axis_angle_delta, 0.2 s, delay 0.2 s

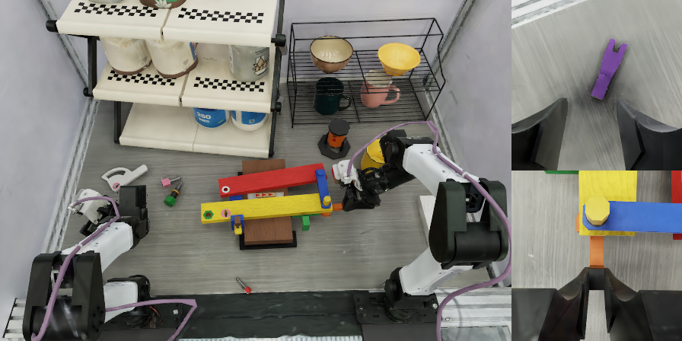R 245 -210 80, -4 71 -71, 100 7 1, 14. L 209 419 33, 31 77 -56, 93 -38 0, 52. Camera -193 21 953, 53 0 -85, -2 -100 -1

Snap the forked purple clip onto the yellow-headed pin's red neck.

right position: 0.0 0.0 0.0; gripper: 0.1
left position: 1.2 0.8 -1.0; rotation: -0.48 -0.38 -0.79 2.3; gripper: 5.1
